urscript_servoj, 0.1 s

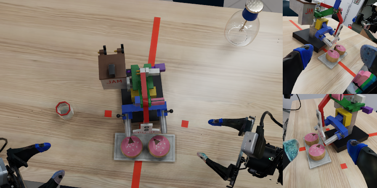R joints 19 60 -66 62 9 37 69, 222 -151 159, 27 95 -15, 96 -27 -1, 71. L joints 29 -61 41 76 -25 -26 -77, 134 175 170, 66 -75 5, -72 -62 31, 72. Camera 60 -25 895, 32 4 -95, 12 -99 0
servoj([0.3323, 1.0471, -1.1547, 1.0900, 0.1555, 0.6414, 1.1962]) # right
rq_move(56) # right
servoj([0.5051, -1.0564, 0.7162, 1.3225, -0.4444, -0.4483, -1.3369]) # left
rq_move(53) # left

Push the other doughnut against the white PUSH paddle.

halt
